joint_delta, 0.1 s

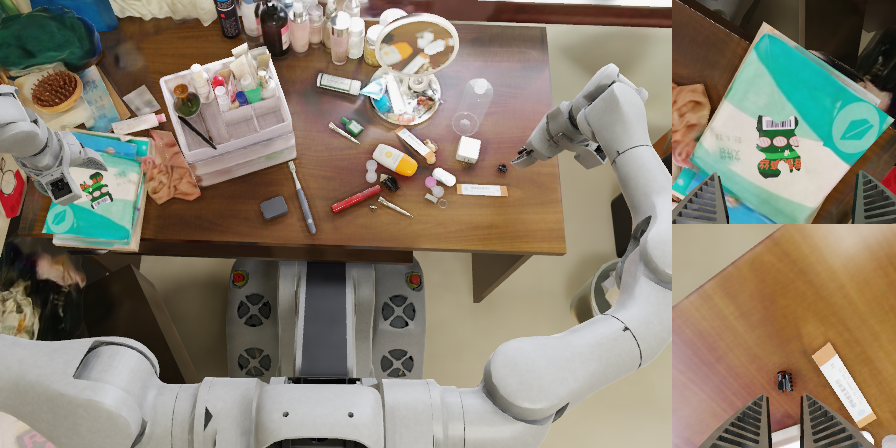R joints -15 -64 -82 -73 -159 39 -63, 563 -415 88, 12 17 -98, -82 57 0, 23. L joints -50 74 157 -89 28 -42 -46, 468 498 158, 15 9 -98, -50 87 0, 101. Camera -13 -10 1306, 32 -1 -95, 1 -100 1

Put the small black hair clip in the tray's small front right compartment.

R501499500495499504502501 L500500500500500500500501
